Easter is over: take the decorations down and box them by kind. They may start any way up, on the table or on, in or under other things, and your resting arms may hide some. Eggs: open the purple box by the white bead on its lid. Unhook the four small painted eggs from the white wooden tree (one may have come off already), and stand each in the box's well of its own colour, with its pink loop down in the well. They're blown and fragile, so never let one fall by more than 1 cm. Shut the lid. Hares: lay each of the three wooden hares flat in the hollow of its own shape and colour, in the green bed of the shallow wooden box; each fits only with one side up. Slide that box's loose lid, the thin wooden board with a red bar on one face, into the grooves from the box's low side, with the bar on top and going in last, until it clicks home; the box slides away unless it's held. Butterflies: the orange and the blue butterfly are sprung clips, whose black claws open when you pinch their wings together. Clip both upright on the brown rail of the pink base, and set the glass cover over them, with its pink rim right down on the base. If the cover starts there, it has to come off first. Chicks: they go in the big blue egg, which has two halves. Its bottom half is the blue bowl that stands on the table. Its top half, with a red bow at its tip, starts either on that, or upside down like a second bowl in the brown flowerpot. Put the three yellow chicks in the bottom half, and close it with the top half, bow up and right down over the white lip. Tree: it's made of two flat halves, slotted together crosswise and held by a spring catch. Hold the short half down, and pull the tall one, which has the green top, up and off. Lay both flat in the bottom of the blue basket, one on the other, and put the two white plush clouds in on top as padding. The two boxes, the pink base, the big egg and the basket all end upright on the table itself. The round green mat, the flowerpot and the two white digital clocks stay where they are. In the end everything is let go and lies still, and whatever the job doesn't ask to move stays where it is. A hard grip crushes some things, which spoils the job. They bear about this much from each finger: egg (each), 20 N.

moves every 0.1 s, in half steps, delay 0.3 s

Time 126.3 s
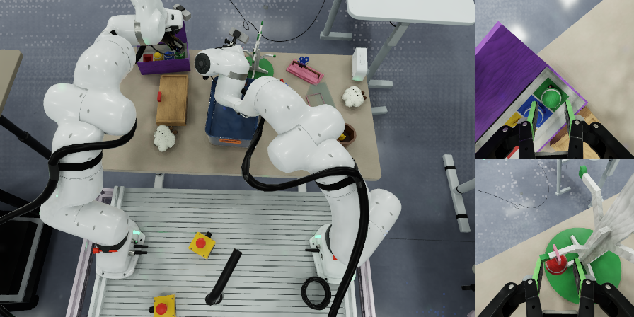C567 R506768483543564564583500444050e544690348 L437764489517597520577500436044e404675362

hold
hold
hold
hold
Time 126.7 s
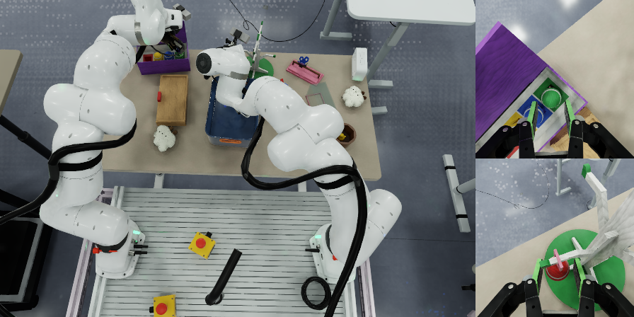C567 R507769485542564564583500444050e544692349 L437764489517597520577500436044e404675362

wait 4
R500500500500500500485
R500500500500500500485
R500500500500500500488
hold
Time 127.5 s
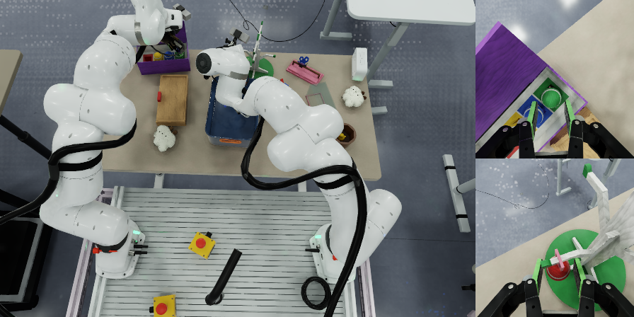C567 R507769485542564564583500445049e544692349 L437764489517597520576500436044e404675362

hold
hold
hold
hold
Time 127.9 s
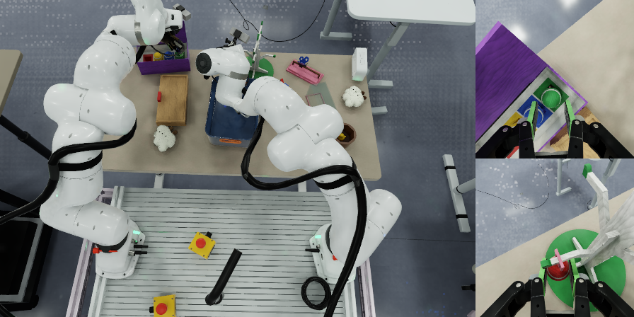C567 R507769485542564564583500445036e544692349 L437764489517597520576500436044e404675362

R500496500 L500500500500500500506
R500490500 L500500500500500500506
R491488501 L500500500500500500505
R482492503
R466498507
R454502511
R450476508492500513500
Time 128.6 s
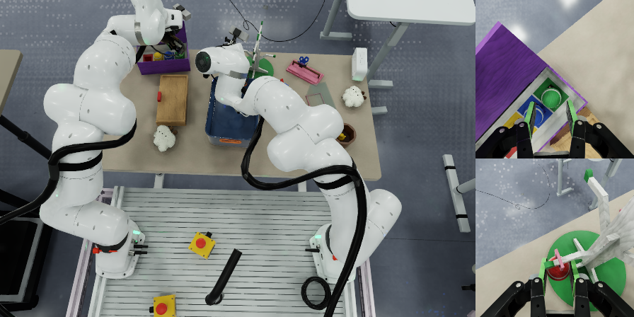C567 R505768485542564564583501445036e544693350 L437764489517597520576500436050e404675362

R452450505483502524500
R454424493474502540500 L507480485499502491500
R445426478470502551500 L515458472498504480500
R442426460473500556500 L525436448497508465500
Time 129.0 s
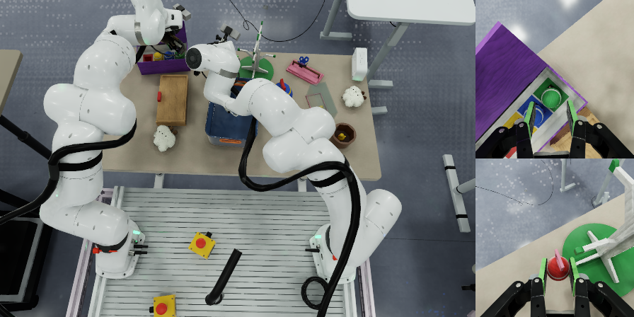C567 R495766486538568562583504445036e542699352 L437764489517597520576500436051e403674362

R449420452476500556500 L534432437498510455500
R456418445480500555500 L543436428498512448500
R461416444485502555500 L545436429497512443500
R471414442488504550500 L547434431496512442500
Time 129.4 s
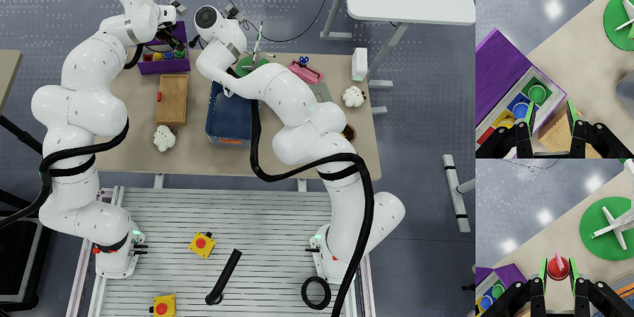C567 R484749482509588547577524441036e550693354 L441754483535592518573485433051e399669357

R475412437492504547500 L547436431499512442500
R488414430495506545500 L548438432499514442500
R498416428496508542500 L548438429497512441500
R513426418498510538500 L548434432496512442500
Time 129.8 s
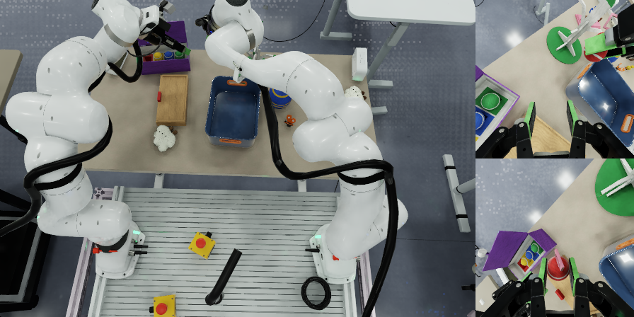C567 R475730471475589538561545435036e560676347 L451740468570570511554457428051e392661348

R518432411499510537500 L549436431497512443500
R533474408502512530500 L552440434497510451500
R540508411502514528500 L551446440498508455500
R527542444503512518500 L545458453499506467500
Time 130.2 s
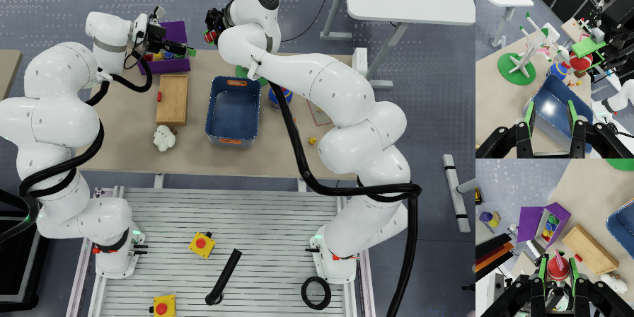C567 R475712457451578539540560430036e571661333 L462726454594534502524438425051e389658344

R510552473504508512500 L539472468498506477500
R497532495502502506500 L518490487499502488500
R496510498 L505498497
R497492495 L496504501
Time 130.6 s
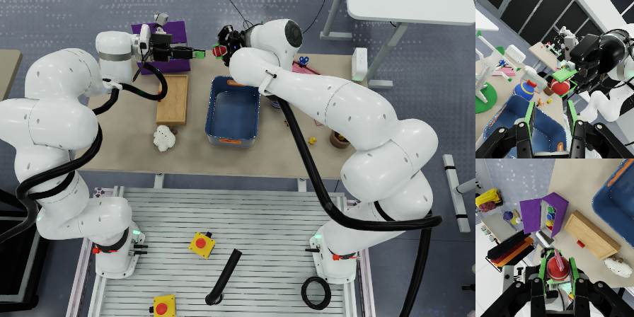C567 R482714443443568545522566428036e578652317 L472715443600505495500433426051e388658342

R498496494
R498500494
R497500492
R499500496
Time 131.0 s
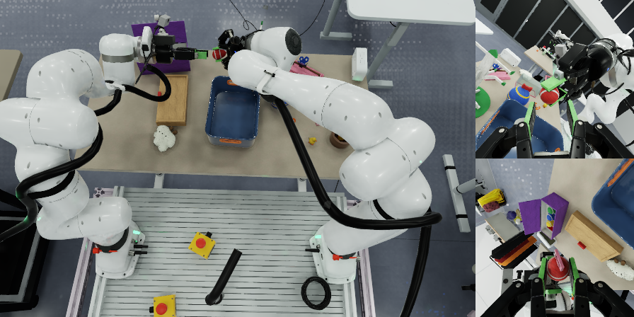C567 R482716443441567546520567429036e577653318 L474715442600502495497433426051e389658343

hold
hold
hold
hold
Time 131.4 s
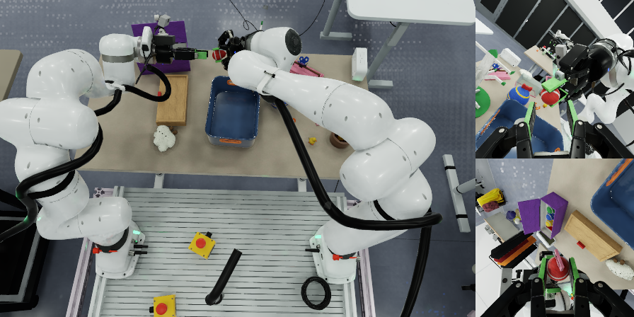C567 R481717443441567546520567428036e577653317 L474715442600502495497433426051e389658343

hold
L520498501501502502500
L538498502
L547500504
L538502505
L524502503
